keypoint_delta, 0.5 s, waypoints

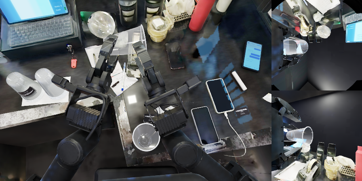R -2 478 339, -40 -16 90, 5 98 20, 108. L -65 479 351, 32 -7 95, -3 -100 -7, 64. Camera 747, 0 93 37, 100 0 0

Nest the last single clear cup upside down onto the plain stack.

R580562406405521424476468497 L401459479529594507451542491
